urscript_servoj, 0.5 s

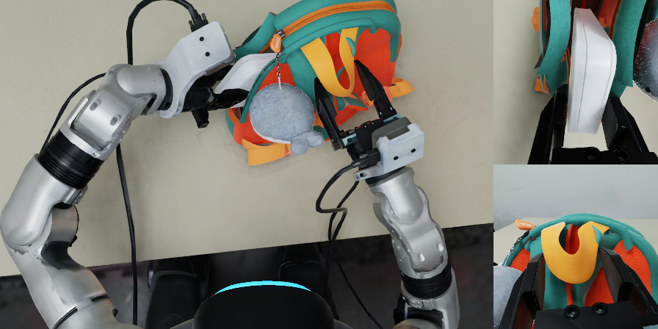R joints -20 -32 -6 -40 43 38 -3, 338 -99 225, 89 43 14, 44 -90 -1, 48. L joints -76 49 -46 11 -63 48 -38, 353 23 151, 26 -76 -59, -90 -42 14, 29. Camera 115 10 914, 17 0 -99, 1 -100 0
servoj([-0.3496, -0.5610, -0.1057, -0.6936, 0.7542, 0.6675, -0.0504]) # right
rq_move(107) # right
servoj([-1.3347, 0.8477, -0.8023, 0.1947, -1.0909, 0.8389, -0.6631]) # left
rq_move(166) # left

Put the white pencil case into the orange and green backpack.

servoj([-0.3499, -0.5604, -0.1063, -0.6936, 0.7542, 0.6680, -0.0517]) # right
rq_move(236) # right
servoj([-1.3783, 0.7873, -0.8041, 0.2432, -1.0613, 0.8262, -0.6527]) # left
rq_move(255) # left
